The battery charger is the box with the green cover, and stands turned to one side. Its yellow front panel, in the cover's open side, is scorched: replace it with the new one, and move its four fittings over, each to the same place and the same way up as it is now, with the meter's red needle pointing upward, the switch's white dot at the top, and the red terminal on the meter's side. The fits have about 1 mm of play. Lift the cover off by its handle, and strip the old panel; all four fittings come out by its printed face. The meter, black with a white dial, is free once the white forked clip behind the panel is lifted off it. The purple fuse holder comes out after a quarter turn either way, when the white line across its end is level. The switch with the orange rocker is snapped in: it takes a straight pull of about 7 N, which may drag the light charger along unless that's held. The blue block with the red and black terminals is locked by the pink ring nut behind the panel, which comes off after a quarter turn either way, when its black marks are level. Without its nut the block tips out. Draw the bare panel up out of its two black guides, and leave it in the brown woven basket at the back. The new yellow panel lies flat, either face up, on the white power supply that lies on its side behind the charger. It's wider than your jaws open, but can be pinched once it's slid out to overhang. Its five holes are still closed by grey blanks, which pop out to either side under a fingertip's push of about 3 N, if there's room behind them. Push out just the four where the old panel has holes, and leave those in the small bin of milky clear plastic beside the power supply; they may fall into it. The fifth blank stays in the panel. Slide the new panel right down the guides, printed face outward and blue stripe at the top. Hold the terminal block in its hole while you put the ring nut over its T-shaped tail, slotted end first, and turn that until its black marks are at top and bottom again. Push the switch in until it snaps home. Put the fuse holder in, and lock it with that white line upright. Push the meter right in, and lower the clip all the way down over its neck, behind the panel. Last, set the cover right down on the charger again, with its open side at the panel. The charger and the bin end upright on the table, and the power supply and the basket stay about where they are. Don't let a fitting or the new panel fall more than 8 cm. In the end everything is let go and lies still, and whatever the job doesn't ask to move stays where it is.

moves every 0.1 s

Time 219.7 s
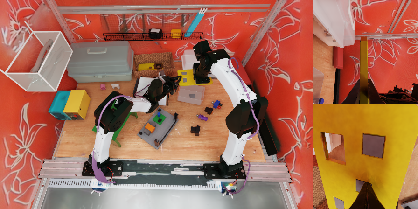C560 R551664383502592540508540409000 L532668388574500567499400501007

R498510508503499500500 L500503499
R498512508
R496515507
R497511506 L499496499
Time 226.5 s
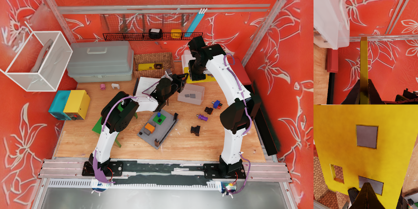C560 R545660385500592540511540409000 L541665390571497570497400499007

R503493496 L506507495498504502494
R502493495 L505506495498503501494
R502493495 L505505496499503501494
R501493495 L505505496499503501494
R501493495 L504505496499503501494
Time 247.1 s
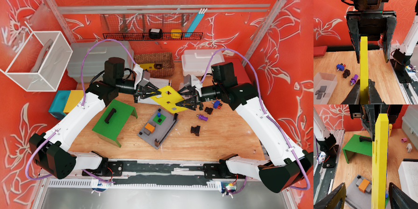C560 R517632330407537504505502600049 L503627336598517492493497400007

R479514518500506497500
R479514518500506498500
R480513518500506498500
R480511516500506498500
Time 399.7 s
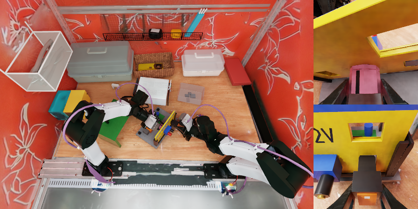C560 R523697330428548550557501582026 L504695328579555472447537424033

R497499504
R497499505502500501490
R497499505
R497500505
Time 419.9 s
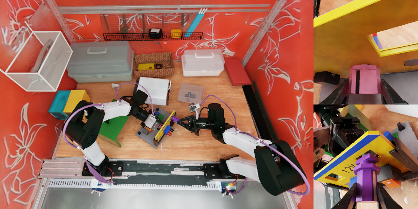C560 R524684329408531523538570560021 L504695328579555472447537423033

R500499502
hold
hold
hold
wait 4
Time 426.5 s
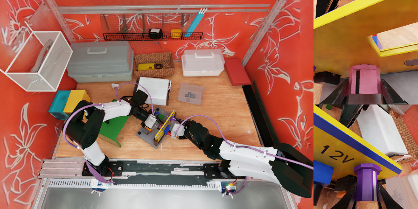C560 R520685332445539573535431563022 L504695329579555473448538424033

R506498505503504499490
R506499505502504499490
R506498505502504499490
R506498505502504499490
R506498505502504499490
R506498505502504499490
R506498505502504499490
R506498505502504499490
R506498505502504499490
R506498506502504499490
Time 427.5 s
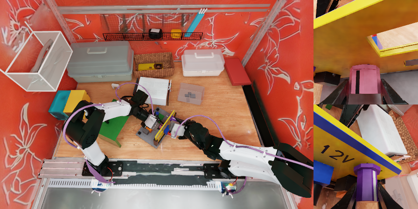C560 R520685332445539574535430563022 L504695329579555473448538424033

R506499507502505499490
R507499508502506500490
R507499509503507500490
R507499508502506500490
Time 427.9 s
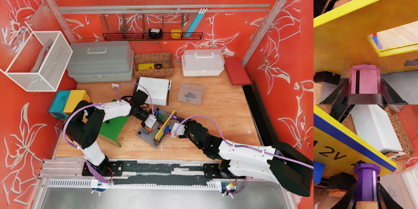C560 R522685334449538577535428559021 L504695329579555473448538424033

R502500502
R502500502
R502500502499502502490
R502500502499502502490
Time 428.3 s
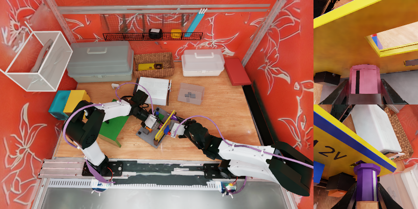C560 R522685334449537577535427559021 L504695329579555473448538424033

R502500502499502503490
R502500502498502503490
R502500501498502503490
R502500501498502503490
R502500501498502503490
R502500501498502503490
R502500502498502503490
R502500502498502503490
R500501500498501502490
R498501498498500502490
R498501498498500502490
R497501497498500502490
R497501497498500502490
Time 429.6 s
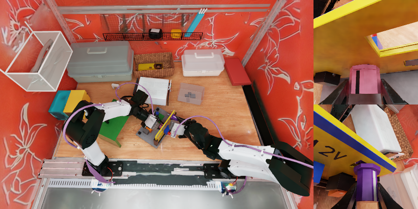C560 R522685334449537577535427558022 L504695329579555473448538424033

R497501497498500502490
R497501497498500502490
R497501498498499503490
R497501498497499503490
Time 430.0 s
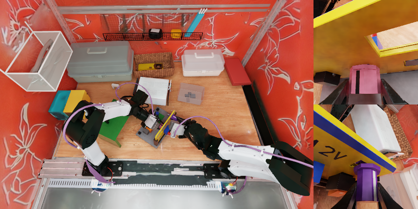C560 R522685334449537578535426558021 L504695329579555473447538424033

R497501498497499503490
R497501498497499503490
R497501498497499503490
R497501498497499503490
R497501498497499503490
R497501498498499502490
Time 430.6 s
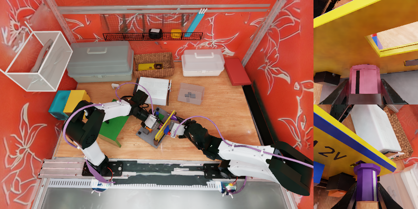C560 R522685334449537578536427558021 L504695329579555473447538424033

R497501498
R497501498
R497501498
R495502496498496501490
R492503494497494501490
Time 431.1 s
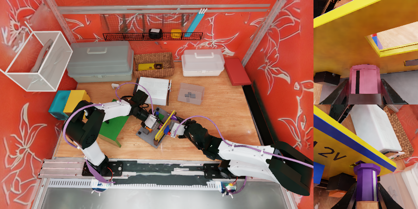C560 R522685333449537578537428559022 L504695329579555473447538424033

R490503493497493501490
R489504492497492501490
R489504492497492501490
R489503492497492501490
R494503495498495500490
R498502498499498499490
R498502498
R497502498
R497503498
R497502498
R497502498
R497502498
R497502498
R497503498
R497502498
R497502498
R497502498
R497502498
R497502498
R497503498
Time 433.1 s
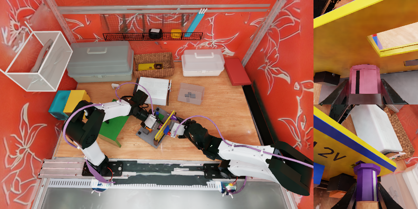C560 R521685333448537577537429559022 L504695329579555472447537423033

R496503498
R496504498
R495504498
R495503497
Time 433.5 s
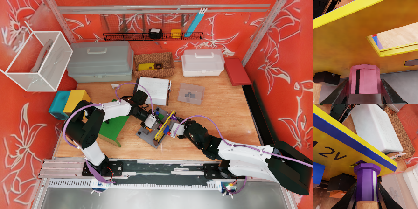C560 R521686334448537577537429559022 L504695329579555472448537423033

R495503497
R496503497
R496503497
R496503497
R496503497
R496503497
R496503497
R496503497
R496503497
R496503497
R496503497
R496503497
R495503495
R493503494500497499490
R493503494500497499490
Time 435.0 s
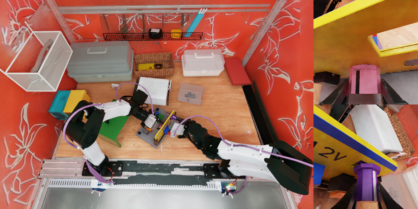C560 R521686334449537577537428559022 L504695329579555473448537423033

R494503495500497499490
R497503497
R498503499499498499490
R498503498
R497503497
R497503497
R497503497
R497503497
R497503497
R497503497
R497503497
R497503497
R497503497
R497503497
R497503497
R497503497
R493503494498495500490
R490504491498493500490
R488504489498491500490
R486504487497490500490
R486504487497491500490
R486504488497491500490
R487504488497491500490
R487504488497491500490
R492503493498495499490
R498503498499498499490
R498503497
R497503497
R496502496
R496503496
R496503496
R496503496
R496503496
R496503496
R496503496
R497503497
R497502497
R497502497
R497503497
R497502497
R497502497
R497502497
R497502497
R497503497
R497502497
R498502497
R494505493498495499490
R491506489497493498490
R489507487497491498490
R488507485496490498490
R487507485496490498490
R487507484496490498490
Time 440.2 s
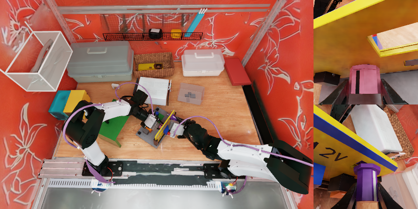C560 R521686333449537578537428559022 L504695329579555473448537423033

R488507485496490498490
R488507485496491498490
R493505491498494499490
R497502497499498499490
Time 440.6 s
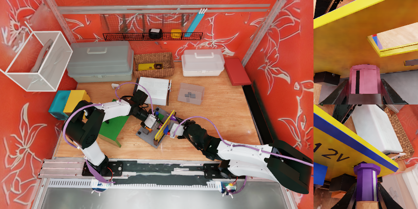C560 R521686333449537578537428559022 L504695329579555473448537423033

R497502497
R497502496
R497502496
R497502496
R497502496
R497502496
R497502497
R497502497
R497502497
R497502497
R497502497
R497502497
R497502497
R498502497499498499531 L501500500500500500515
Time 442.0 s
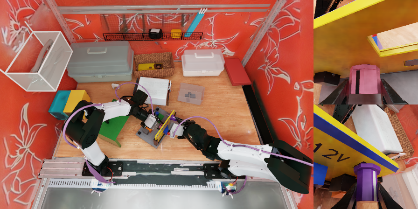C560 R521686333449537577536428559022 L504695329579555473448537423033

R498502497499498500531 L501499500500500500515
R498502497499498500528 L501500500500500500515
R503498504 L501497505
R505496506502504501500 L500497507
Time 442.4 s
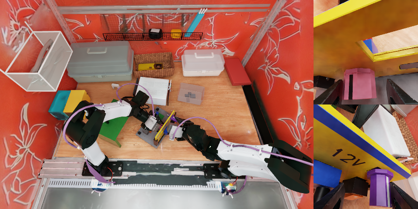C560 R518687330445540573532429563051 L504696327578556471446536424047

R506496507502504501500 L500497507
R507495508503505501500 L500496507
R511493498502504500500 L493492510498498500500
R515490489502503500500 L486488513495499502500
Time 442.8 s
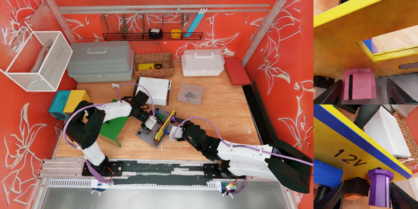C560 R518687329443540572531429564051 L504696327577556471446535424047

R521489484501503500500 L481482515492499505500
R527492486499504500500 L479477517489499505500
R538506491490505501500 L481462515492500504500
R545518493481504501500 L485450514496500503500
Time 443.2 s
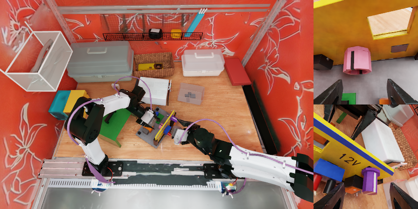C560 R522679323438537570533432565051 L497693330572561466444521420047

R549524496475502502500 L487435523499493504500
R547528496472500502500 L487427531500486505500
R539532493470497502500 L478447551501471507500
R532530490469494504500 L471470567502458510500
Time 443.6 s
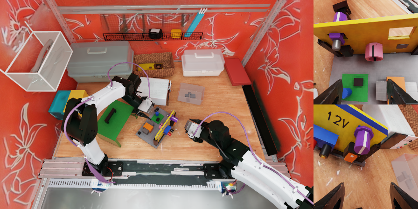C560 R537684325439550562539451578051 L491680339569567474454514413047

R527521489472493507500 L462492577502449510500
R525514489475492509500 L461500587504445508500
R524511489476490510500 L458496590507443503500
R525510490476490512500 L456487593510441500500
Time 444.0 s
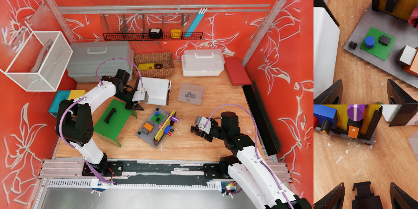C560 R548689325435561546542479588051 L478685357564577503500504400047

R524509491478490512500 L451478593514441496500
R522507490481490511500 L442478594515439496500
R511502488490491508500 L435475589516439492500
R503498488498492505500 L429472584516439491500
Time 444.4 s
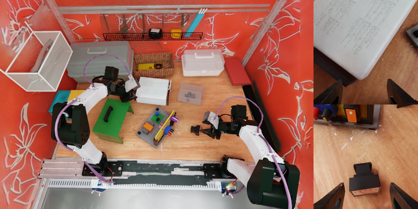C560 R555692324428562529539503592051 L461686376551577539552508415048

R500501489501495501500 L425463577519440487500
R503507492500499499500 L427451571522442484500
R504507495 L427452566526444480500
R504507495 L425455561528445479500
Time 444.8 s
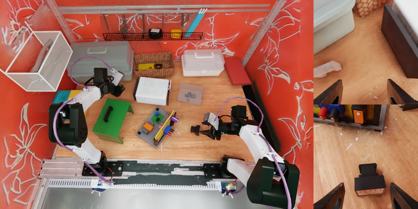C560 R554692323426562527536502593051 L439687389526572565590507456048

R504507495 L441479549528458481500
R504507495 L457499540526469485500
R504507495 L476509532523483490500
R504507495 L486507528520490494500
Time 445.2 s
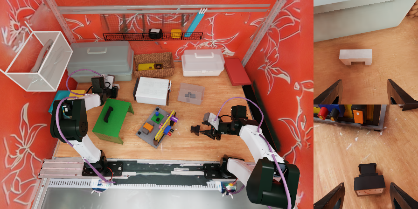C560 R555692323426562528536502593051 L428698393511564576599500486048

R504507495 L490484528521495496500
R503506495 L494475524518497497500
R502505497 L497463526518500498500
R501504497 L500457526518502498500
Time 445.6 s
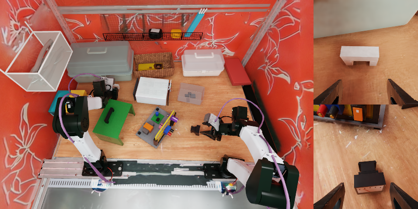C560 R555692323427562528537501593051 L427702394510562578599500488048

R501504497 L500459525516502498500
R501504497 L499460524516502498500
R501504497 L499460524516502498500
R501504497 L499460524516502498500
R501504497 L500460524516502498500
R501504497 L500460524516502498500
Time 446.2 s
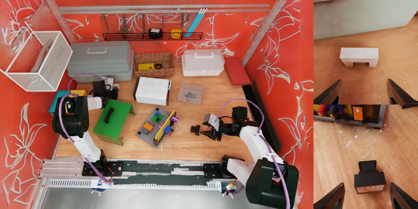C560 R555693323427562528537501593051 L427702394510561578599499488048

R500503497 L499461523516502498500
R500502498 L498462523515501498500
L498462522515501499500
L498463522514501499500
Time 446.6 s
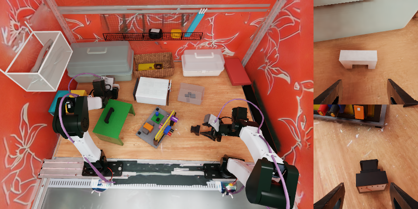C560 R555693322427562528537502593051 L427701395511560579599499487048

L498463522514501499500
L498463522514501499500
L498463521514501499500
L498464521514501499500
L497466519513501499500
L497471516512501499500
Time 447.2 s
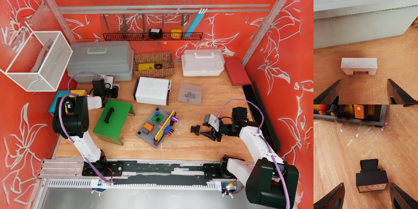C560 R555693322427562528537502593051 L427699396511558581599499487048

L497472515511500499500
L498472515511500499500
L498473515510501499500
L498473514510500499500
L499473514510501499500
L498474514510500499500
L498474514510500499500
L498474514510500499500
L498474514510500499500
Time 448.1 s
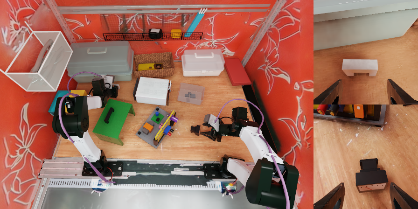C560 R556693322427563528537502593051 L427699397512557581599499487048

L498474514510500499500
L498475513509500499500
L498480509507500499500
L500487505505500500500
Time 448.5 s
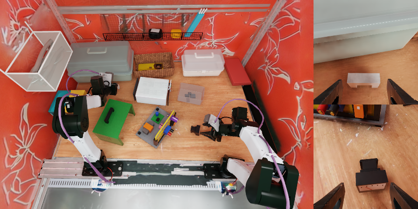C560 R556693322427563528537502593051 L427694400512552585599499486048

L500491502
L500493501
L501494500
L501494500
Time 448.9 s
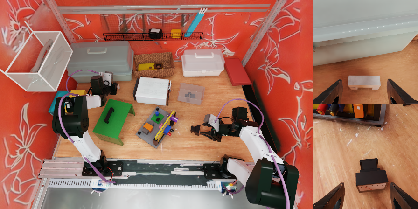C560 R556693322427563528537502593051 L427694400512551585599500486048

L501495500
L501495499
L501495500
L500495499
L501495499
L501495500
L501495499
R499501504502497499520 L501503500501502500528
R497502508504493499520 L502511500502504500528
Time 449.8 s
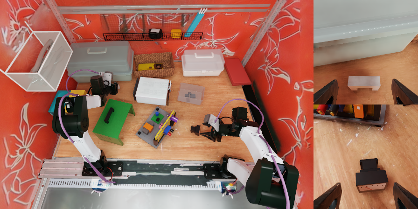C560 R555694322427563527537503593065 L427693401512550586599500486066

R496504510504491500513 L502516501502504500518
R495504513506489501500 L501524501500503501500
R495507512507491501500 L503531499498503501500
R494510510508492501500 L504533498497503501500
